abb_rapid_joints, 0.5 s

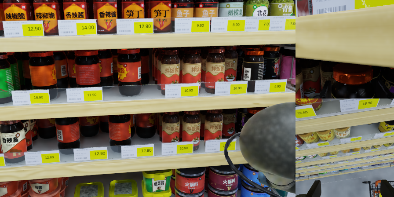R joints -73 -54 -112 -78 83 16, 371 -458 -123, 49 1 -87, -1 -100 -2, 88. L joints -122 -101 -116 37 153 0, 496 218 -91, 86 50 2, 50 -86 0, 68. Camera -376 527 236, 96 2 -29, 2 -100 -1
T_ROB_R: MoveAbsJ [-72.8,-53.6,-111.6,-77.7,83.4,16.0], vmax, fine, tool0;
T_ROB_R: g_MoveTo 87.6;
T_ROB_L: MoveAbsJ [-121.6,-100.9,-115.8,37.0,152.8,0.2], vmax, fine, tool0;
T_ROB_L: g_MoveTo 68.4;

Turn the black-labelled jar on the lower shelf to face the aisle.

T_ROB_L: MoveAbsJ [-109.8,-88.0,-130.2,38.2,118.9,0.1], vmax, fine, tool0;
T_ROB_L: g_MoveTo 68.7;
